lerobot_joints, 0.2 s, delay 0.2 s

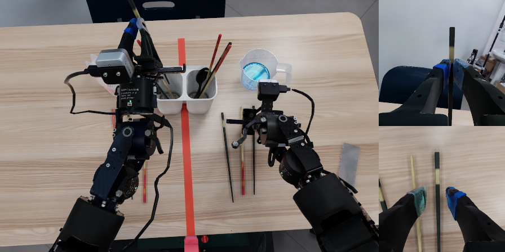R joints 26 24 -37 59 42 -23 -45, 360 -180 33, 40 -5 -91, -10 -99 1, 22. L joints -21 -7 30 80 -29 21 -16, 453 76 321, 97 -5 24, -11 -97 24, 5. Camera 140 7 754, 28 -2 -96, -5 -100 1
{"right_j1.pos": 26.1, "right_j2.pos": 23.9, "right_j3.pos": -36.6, "right_j4.pos": 59.1, "right_j5.pos": 41.8, "right_j6.pos": -23.1, "right_j7.pos": -45.4, "right_grip.pos": 24, "left_j1.pos": -20.6, "left_j2.pos": -7.3, "left_j3.pos": 29.6, "left_j4.pos": 80.1, "left_j5.pos": -29.2, "left_j6.pos": 20.6, "left_j7.pos": -16.4, "left_grip.pos": 5}

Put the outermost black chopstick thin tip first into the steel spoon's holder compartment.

{"right_j1.pos": 26.7, "right_j2.pos": 21.4, "right_j3.pos": -36.7, "right_j4.pos": 52.8, "right_j5.pos": 41.7, "right_j6.pos": -21.0, "right_j7.pos": -41.3, "right_grip.pos": 24, "left_j1.pos": -19.4, "left_j2.pos": -4.6, "left_j3.pos": 30.1, "left_j4.pos": 68.4, "left_j5.pos": -30.2, "left_j6.pos": 16.2, "left_j7.pos": -26.7, "left_grip.pos": 0}
